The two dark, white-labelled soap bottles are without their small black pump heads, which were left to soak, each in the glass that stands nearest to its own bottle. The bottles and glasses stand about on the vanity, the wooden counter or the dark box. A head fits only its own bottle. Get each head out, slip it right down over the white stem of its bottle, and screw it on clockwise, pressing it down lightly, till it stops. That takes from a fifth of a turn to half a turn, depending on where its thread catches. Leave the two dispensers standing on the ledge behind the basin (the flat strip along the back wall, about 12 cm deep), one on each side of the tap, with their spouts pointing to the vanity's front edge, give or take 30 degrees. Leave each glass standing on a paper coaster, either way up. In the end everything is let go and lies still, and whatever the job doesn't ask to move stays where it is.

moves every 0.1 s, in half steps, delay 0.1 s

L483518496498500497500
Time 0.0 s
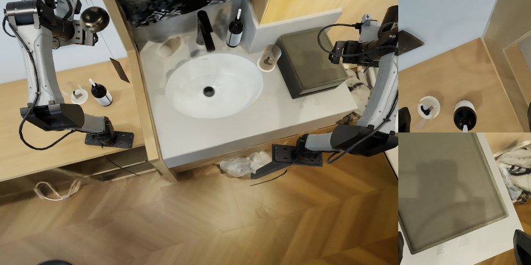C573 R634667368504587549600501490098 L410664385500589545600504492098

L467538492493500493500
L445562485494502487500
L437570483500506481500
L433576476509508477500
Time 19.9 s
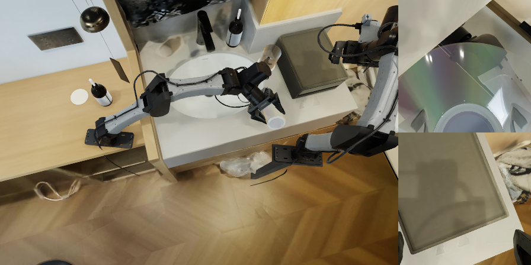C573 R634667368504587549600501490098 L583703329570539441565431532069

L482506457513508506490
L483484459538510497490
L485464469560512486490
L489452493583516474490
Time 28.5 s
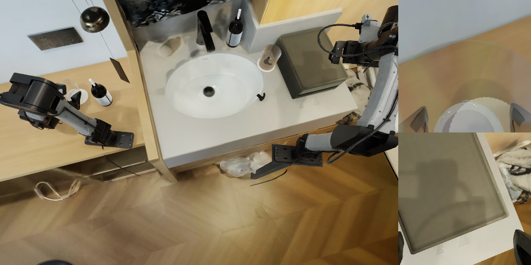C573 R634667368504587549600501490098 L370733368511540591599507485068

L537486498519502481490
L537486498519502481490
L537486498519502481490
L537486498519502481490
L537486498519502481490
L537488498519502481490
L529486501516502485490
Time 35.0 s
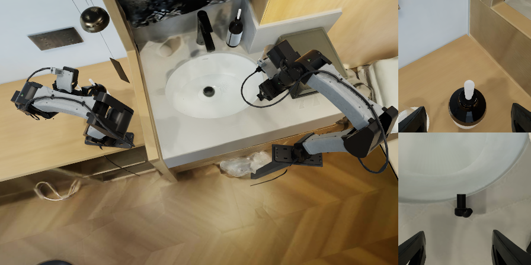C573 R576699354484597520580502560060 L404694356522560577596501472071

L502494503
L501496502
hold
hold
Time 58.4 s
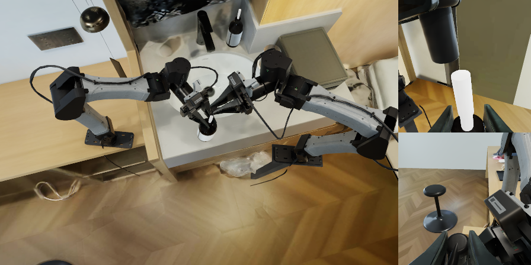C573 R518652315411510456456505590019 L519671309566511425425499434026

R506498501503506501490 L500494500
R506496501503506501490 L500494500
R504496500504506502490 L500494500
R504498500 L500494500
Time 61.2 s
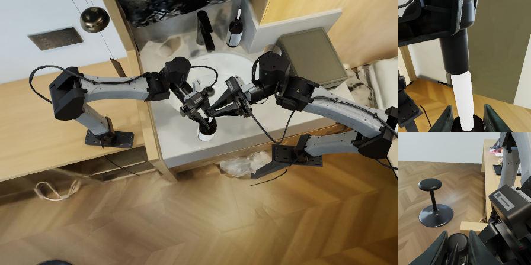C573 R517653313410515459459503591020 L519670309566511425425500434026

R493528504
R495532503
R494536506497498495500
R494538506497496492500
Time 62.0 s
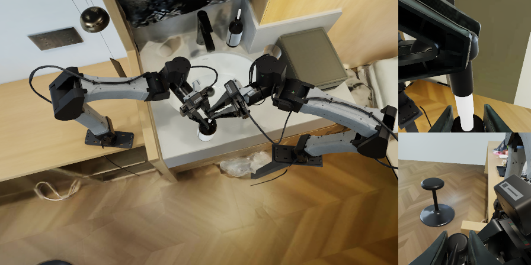C573 R516656312411514456456500590020 L519670308565511425425500434026

R499512503503468501500 L504504502
R498506501504466502500 L504502502
R498506501504466502500 L504502502
R500508500503464505500 L504502502
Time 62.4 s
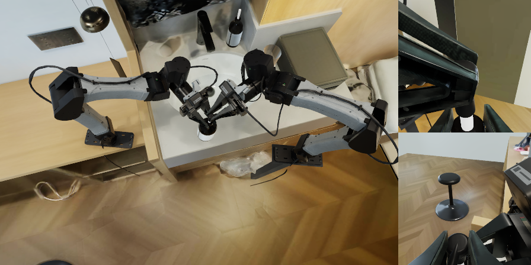C573 R516660312421517442441503581020 L519670308565510425424501435026

R498506501503474505500 L504502502
R498506501502484506500 L504502502
R497506502500490504500 L503502501
R498508504497494499500
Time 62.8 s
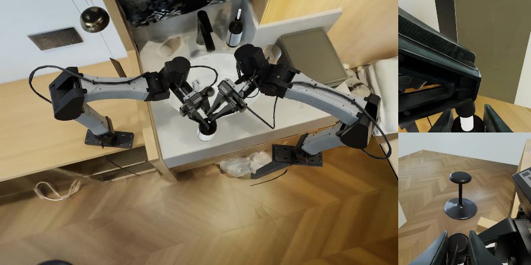C573 R516660312427517434433500574020 L519670308565511425425501434026

R498508504496494498500
R496506505
R494506506
R494506506
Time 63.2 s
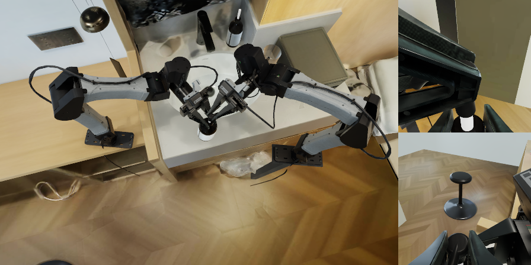C573 R516660312427517433432499574020 L519670308566511425425501434026

R495506508
R495506508
R495506508
R494506506
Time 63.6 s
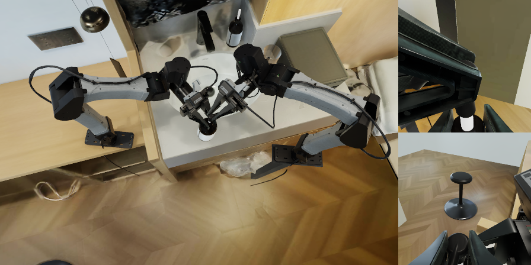C573 R516660312428517433432498573020 L519670308566511425425501434026

R494506506
R496506505
R494506506
R494506506
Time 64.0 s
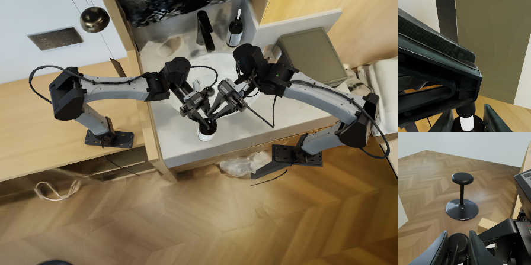C573 R516660312428516432431499573020 L519670308566511425425500434026

R494506506
R494506506
R494506506
R496506505
R496506505
R496506505
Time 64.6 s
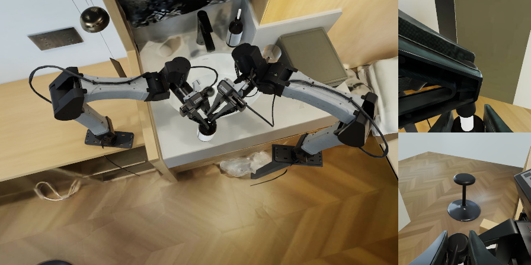C573 R516660312429516431430500572020 L519670308565511425425500434026

R496506505
R496506505
R496506505
R495512508500504496490 L501494502502500496490
R495520508498504494490 L501486502503500493490
R494526509499504491490 L500480500504502491490
R495532508497502488490 L500472500506502487490
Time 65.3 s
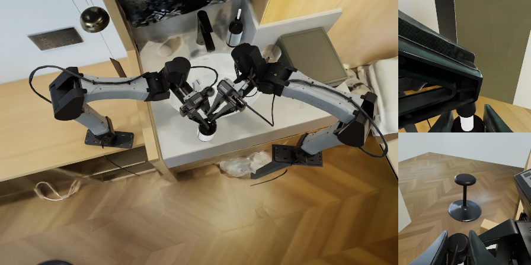C573 R516660312430515431430501571019 L519670308565511425425500434026

R494530509498508489490 L500472500506498487490
R493530507498512489490 L500470500505494485490
R495532508494524487490 L501468502505484485490
R495538510495536484490 L499472503504474488490
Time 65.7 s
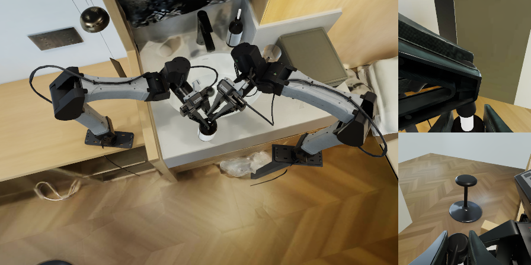C573 R516660312430514430430500571019 L519669308565510425424501435026

R493544511492544479490 L499474506505464490490
R491544508492546479490 L498470508506458487490
R491544508489548479490 L498466508506456487490
R490548511489548479490 L499466510505456485490
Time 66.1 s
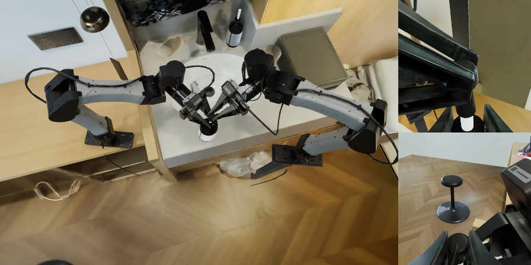C573 R517660312421514440440500580019 L520669308573510432432501427026

R490548514489548479490 L497462514503456486490
R489552516489550479490 L495462515503456486490
R490554518490550480490 L496460517502454485490
R491558520488550481490 L496460519502454485490
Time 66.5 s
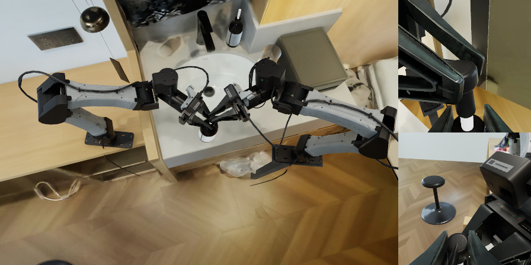C573 R517659311411515458458502591019 L521669307584511447447503415026

R491562523488550481490 L497460521500452486490
R491562523490550480490 L495458522500452486490
R495558522491550482490 L493458523500452486490
R494562525491552482490 L493460526500452486490
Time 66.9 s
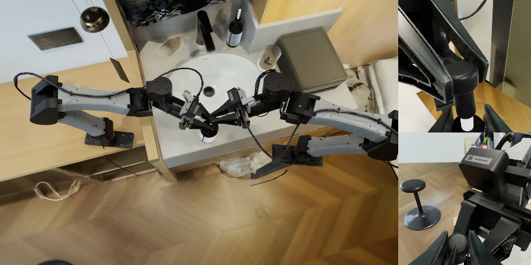C573 R518659311404516476476503597019 L521668307592512463462503407026

R495564527491552482490 L494460528500452486490
R494564528493552481490 L493460530498452485490
R495564529494552483490 L493460530498450485490
R496566531494552483490 L494464532499450487490
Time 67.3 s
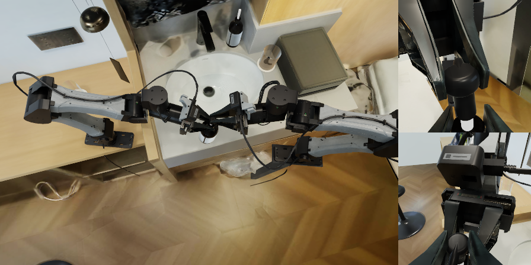C573 R518659310402516494495504600019 L522668307597512479479504402026

R497568533494554483490 L494464535497450488490
R497566533495554484490 L494466535497450488490
R496564531495554484490 L492466533497450488490
R495562527495550484490 L492466529496452486490
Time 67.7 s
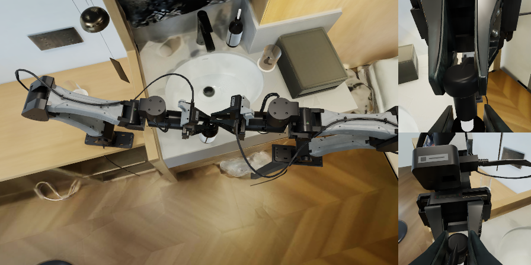C573 R518659311402517512513504599019 L522668308599513496496505400026

R496558524496550486490 L493466526496456486490
R498552523497548488490 L493466523496456486490
R498546520495546489490 L494464520496458486490
R499540517495546492490 L495460518496460486490
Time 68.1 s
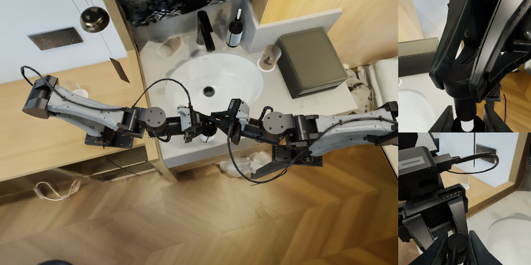C573 R518661313407518533534504594019 L522669310598514517517506402026

R501530516494546494490 L495456515496460486490
R502522515496544498490 L498452515496460486490
R500500500500500500490 L500500500500500500490
R500500500500500500490 L500500500500500500490
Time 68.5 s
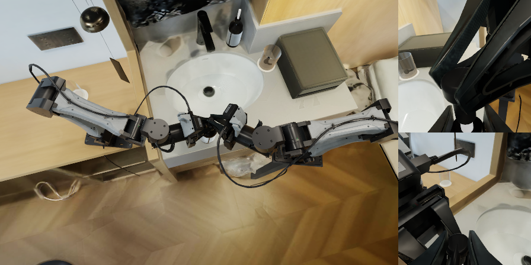C573 R518663312416522550551501586019 L522672310593515533533508406026

R498508494 L497496492
R499508491 L496496490
R498508494 L497496495
R501482497498498508490 L494524499503500508490
R504456500495500518490 L490550504507498519490
R507442500495500522490 L488566507509498525535
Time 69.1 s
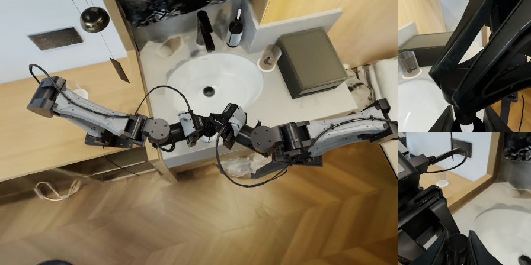C573 R518663313417522552553500585019 L522672311592515535535508406026

R511424503495502529490 L485582510509498530535
R516422507495502529490 L470576505510506527527
R523422509494502528490 L454564498507514522500
R524422527496508524490 L428560491505528518500
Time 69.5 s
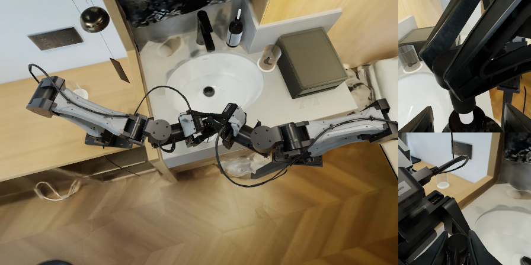C573 R517663313417521552553501585019 L520674311591520535533511406059

R524416542497514521490 L413562486503538519500
R522414538498512523490 L434568485503532519500
R509406556499520524490 L446570478503534519500
R495408571499528522490 L449580475505534523500
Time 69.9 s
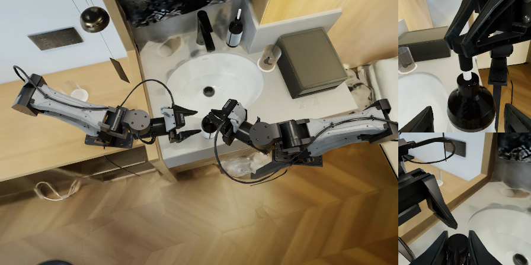C573 R518662317420522555556500583019 L509671311596519523521508403059

R490414582500532519490 L443584477505534523500
R490420589500534519490 L456560476504530514500
R490420589499534522490 L472546475504526510500
R489416592499536524490 L482544476504522510500
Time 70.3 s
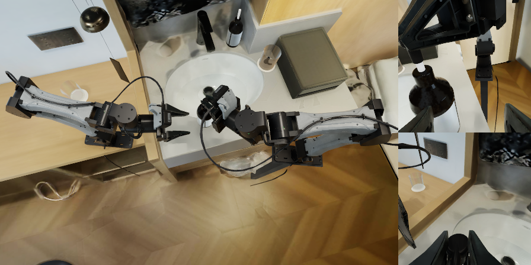C573 R514661329429524566567497574019 L501670309598517510508507401060

R499416569500528526490 L488554481503516512500
R500416571500526526490 L491564486505512516500
R499416577501526528490 L497574492507508519500
R493412590501530528490 L498576494507506519500
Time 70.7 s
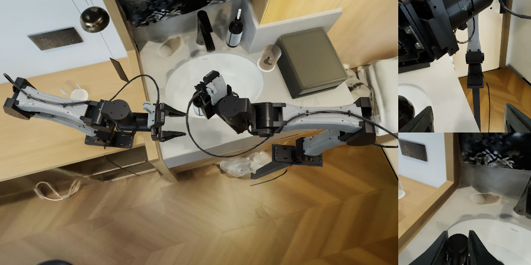C573 R510661338437525573575496566019 L499666307599513503502505400060

R500418568503526527490 L500578496506504520500
R500418568504524526490 L500578496506504520500
R501414573505524527490 L501578497506502520500
R497412589507526526490 L499578498506502520500
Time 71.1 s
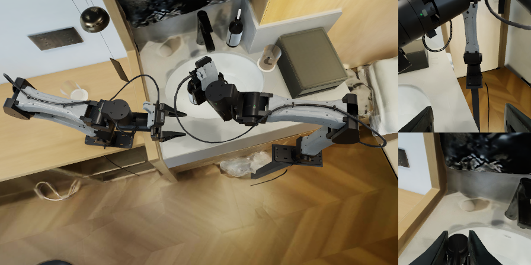C573 R506660350445525580582496557019 L499666307599513502501506400060

R506416570506522525490 L499578498506502520500
R505416568509520525490 L499578498507502522500
R503414572509518525490 L499578498506502520500
R499410585510520527490 L499578498507502519500
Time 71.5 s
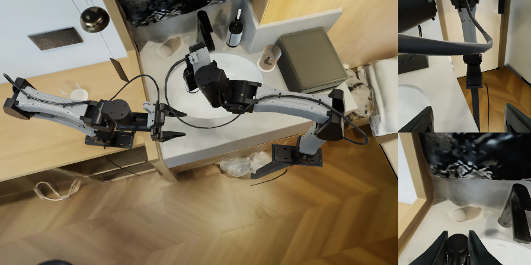C573 R502660363454524585587496548019 L499666307599513502501506400060

R505412568510516527490 L499576498507502519500
R504412563512514526490 L499578498506502520500
R499408567513512528490 L499576498506502520500
R496404580513514532490 L499576498506502520500
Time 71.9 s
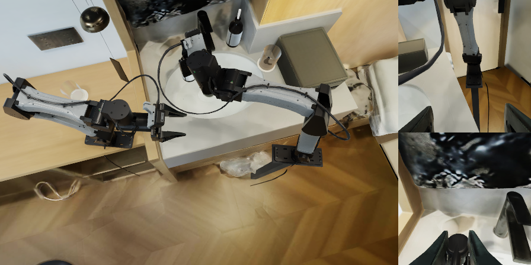C573 R499660375460523589591497541019 L499666307599513502501506400060

R503408564512510530490 L499576498507502519500
R501422561512506526490 L499576498507502519500
R495430560510504524490 L499576498507502519500
R488434571510504524490 L499576498506502520500
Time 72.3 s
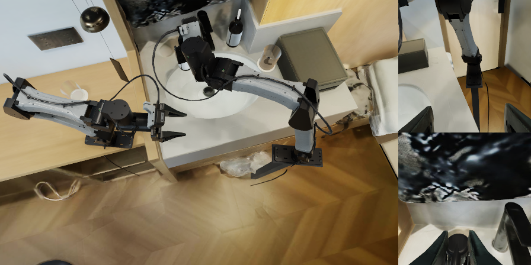C573 R497660387465521591593499536019 L499666307599513502501506400060

R496432554511502521490 L499576498506502520500
R498440546509500518490 L501566497506502517500
R497438537509498518490 L501560497505502516500
R496436535509498518490 L501560497505502516500
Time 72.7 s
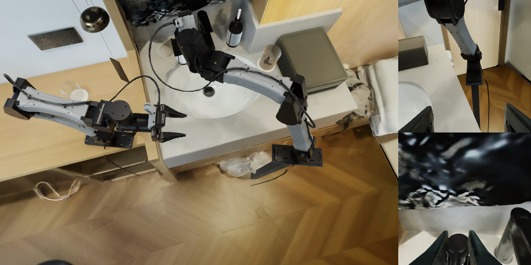C573 R494665397467522592594499534019 L499668307599515502501506400060

R500438531508498516490 L501560497505502516500
R506432520510500515490 L501560497505502516500
R506430513511500517490 L501560497505502516500
R505424508511498517490 L501560497503502517500
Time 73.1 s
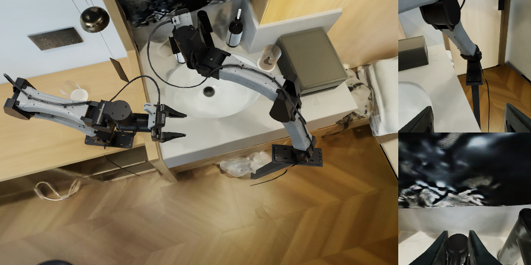C573 R492670402467524591594497535019 L499668307599515502501507400060

R507424507509498518490 L501560497503502517500
R508424509509500518490 L499548498503502512500
R508426509509500518490 L499540498504502510500
R508426509509500518490 L501540497503502512500
